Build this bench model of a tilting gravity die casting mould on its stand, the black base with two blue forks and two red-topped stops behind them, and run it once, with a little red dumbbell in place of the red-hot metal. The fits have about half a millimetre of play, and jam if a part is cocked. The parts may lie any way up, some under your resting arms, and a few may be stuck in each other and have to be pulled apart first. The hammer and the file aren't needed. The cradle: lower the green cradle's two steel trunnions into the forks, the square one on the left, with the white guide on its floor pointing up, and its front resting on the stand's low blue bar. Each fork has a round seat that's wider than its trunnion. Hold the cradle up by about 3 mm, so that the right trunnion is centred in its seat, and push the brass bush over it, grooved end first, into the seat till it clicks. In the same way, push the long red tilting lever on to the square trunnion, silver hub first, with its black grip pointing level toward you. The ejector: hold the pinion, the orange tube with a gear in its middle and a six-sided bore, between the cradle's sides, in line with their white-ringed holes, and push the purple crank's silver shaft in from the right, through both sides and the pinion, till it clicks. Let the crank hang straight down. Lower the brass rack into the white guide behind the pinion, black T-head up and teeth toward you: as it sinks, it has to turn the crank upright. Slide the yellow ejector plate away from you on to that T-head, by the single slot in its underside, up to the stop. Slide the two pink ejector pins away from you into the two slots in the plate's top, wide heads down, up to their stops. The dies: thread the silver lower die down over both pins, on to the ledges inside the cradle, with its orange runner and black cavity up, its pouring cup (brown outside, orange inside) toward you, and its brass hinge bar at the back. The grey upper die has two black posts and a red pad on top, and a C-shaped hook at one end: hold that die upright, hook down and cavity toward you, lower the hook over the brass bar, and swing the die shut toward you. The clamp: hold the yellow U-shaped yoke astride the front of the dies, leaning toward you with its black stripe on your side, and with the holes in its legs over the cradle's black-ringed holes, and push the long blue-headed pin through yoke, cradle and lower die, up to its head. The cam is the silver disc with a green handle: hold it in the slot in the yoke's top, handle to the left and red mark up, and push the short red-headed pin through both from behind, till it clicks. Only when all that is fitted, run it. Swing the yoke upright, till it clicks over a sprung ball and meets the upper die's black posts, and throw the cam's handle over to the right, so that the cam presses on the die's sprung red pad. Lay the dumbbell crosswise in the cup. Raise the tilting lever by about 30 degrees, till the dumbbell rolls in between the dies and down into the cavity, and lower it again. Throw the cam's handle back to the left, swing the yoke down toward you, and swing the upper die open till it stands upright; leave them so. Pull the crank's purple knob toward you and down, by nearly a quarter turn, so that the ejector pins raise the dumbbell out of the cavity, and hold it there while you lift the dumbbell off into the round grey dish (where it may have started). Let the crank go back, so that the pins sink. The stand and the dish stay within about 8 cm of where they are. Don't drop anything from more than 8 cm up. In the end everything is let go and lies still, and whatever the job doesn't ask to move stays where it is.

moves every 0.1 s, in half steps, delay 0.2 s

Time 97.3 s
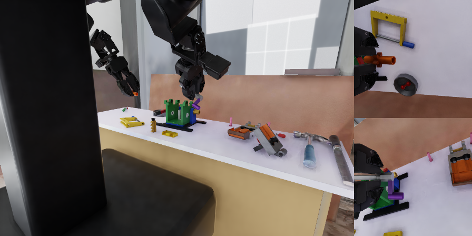C514 R517519423520569570431560460013e518436305 L452524464547587516558457569016e350427438

R474478525521498497490 L560500457511500488490e528542440
R474478525521500497490e475504498 L560500457512500490490e531540437
R474476525521500497490e474506501 L558500454509500489490
R485490513513500500490 L559500455511500488490
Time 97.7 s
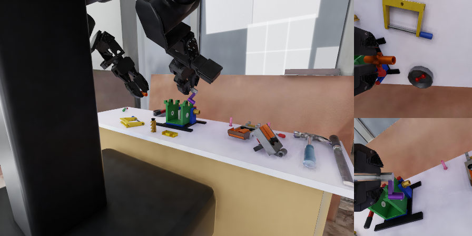C514 R512513429521556580433568470013e515436305 L465523456553581524554445564016e355436428

R495500504 L562500458514500488490
L559500455512500490490
R500498503 L559502455509500489490
R500498503 L560504457511500488490
